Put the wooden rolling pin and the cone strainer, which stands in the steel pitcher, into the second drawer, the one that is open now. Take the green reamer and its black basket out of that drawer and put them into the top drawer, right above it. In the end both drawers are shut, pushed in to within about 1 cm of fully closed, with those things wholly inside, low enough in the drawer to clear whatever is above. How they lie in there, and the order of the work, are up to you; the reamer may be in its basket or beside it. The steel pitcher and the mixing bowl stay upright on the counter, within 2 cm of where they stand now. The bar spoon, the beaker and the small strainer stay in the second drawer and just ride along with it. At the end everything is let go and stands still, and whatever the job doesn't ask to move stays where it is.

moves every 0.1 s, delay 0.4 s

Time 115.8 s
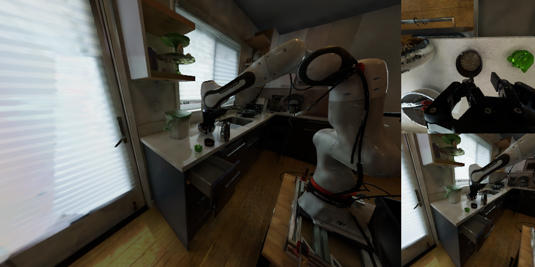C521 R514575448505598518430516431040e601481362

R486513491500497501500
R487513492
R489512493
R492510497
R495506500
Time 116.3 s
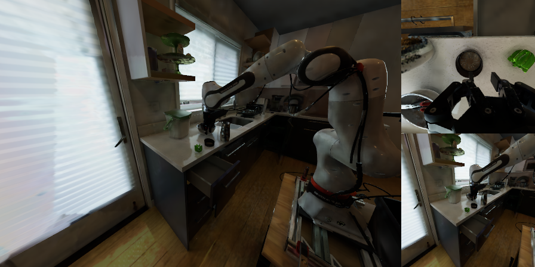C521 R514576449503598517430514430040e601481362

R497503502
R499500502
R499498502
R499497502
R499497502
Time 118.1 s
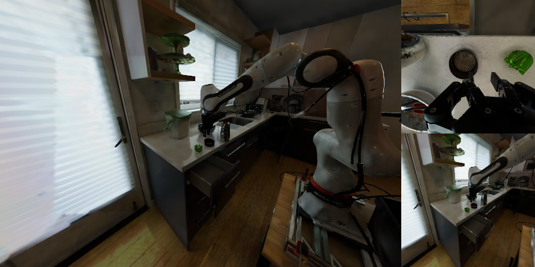C521 R511581447503598517431514429040e599482363

R502523503
R502519501
R501516500
R501514499
R501513499
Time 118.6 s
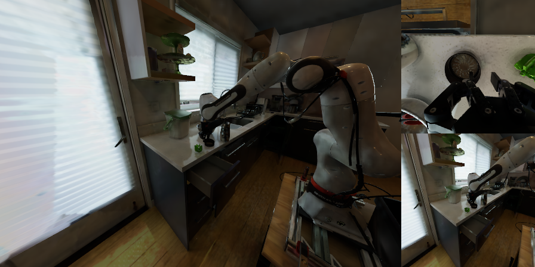C521 R511593450504598518431516429040e593486364

R501513499
R502513499
R502511499
R501508498
R501505498
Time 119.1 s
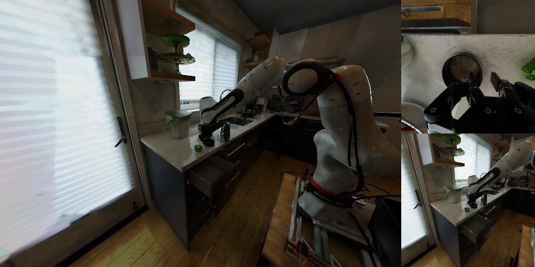C521 R511598451504598518431516429040e591488365

R501503497
R501502497
R501502497
R502502497
R502500497
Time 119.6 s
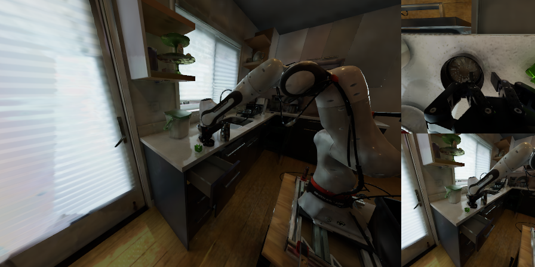C521 R511601451504598518431516429040e590489366

R502498497
R502496497
R501496497
R501497498
hold
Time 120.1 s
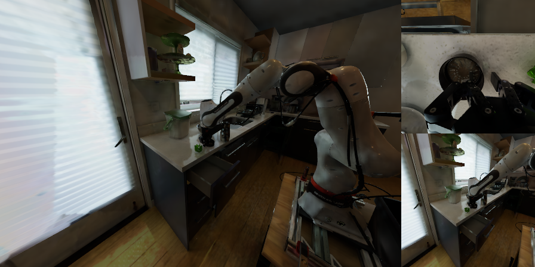C521 R511602451503598518431515429040e591489366

hold
hold
hold
hold
hold
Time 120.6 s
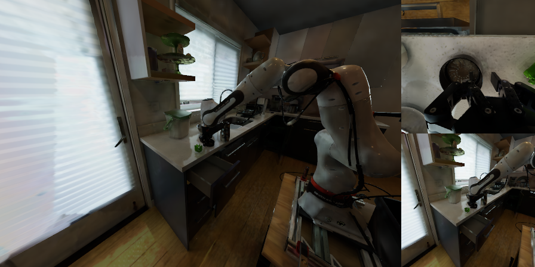C521 R512601450502598517431514429040e592488366

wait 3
R500501501500500500460
R500500501500500500460
R500500501500500500463
R500500501500500500474
R500500501500500500484
R500500501500500500495
R500501501500500500495
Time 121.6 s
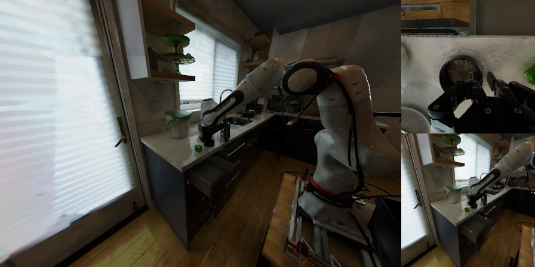C521 R512601450502599517431514429021e592488366

R500501501500500500495
R500492501
R500484501
R500468501
R501453500
R506454492498499500495
R510462485497498500495
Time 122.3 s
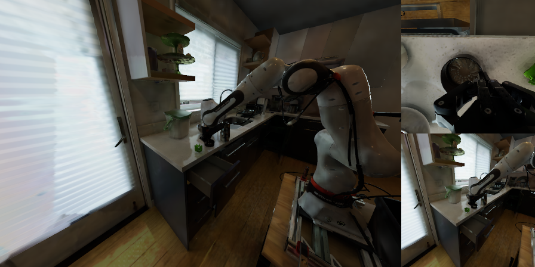C521 R512601450502598517431514429005e592488366

R513474481497497500495
R514484480497497500495
R514491479497497500495
R513493480497497500495
R512493481497497500495
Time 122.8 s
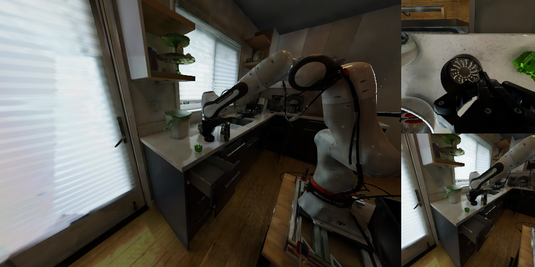C521 R511589449500599515432511428005e597484365

R510492482497497501495
R509491483497498501495
R509491483497498501495
R507493485
R506494487
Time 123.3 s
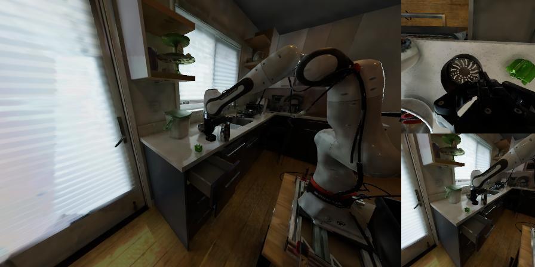C521 R514587445498599513434508425005e601481364

R505496489
R504496491
R504496492
R503496492
R503496493
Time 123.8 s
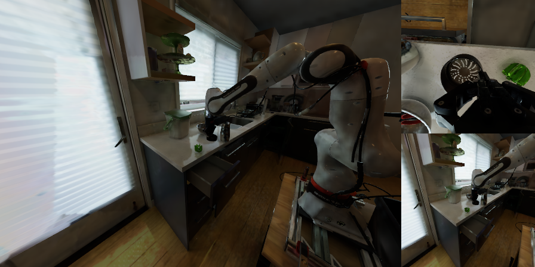C521 R516585443497599511435507424005e604480363

R502497494
R502498496
hold
hold
hold
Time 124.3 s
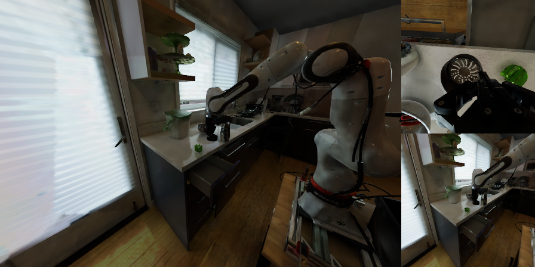C521 R516585441497599510436506424005e605479363

R499501501
R499501502
R499501502
R499501502
R499501502
R499501502
R499501502
R501502494500500501495
R504504485499499502495
R509506472498498503495
R512507460497498505495
R511503464497498505495
R514503460499499505495
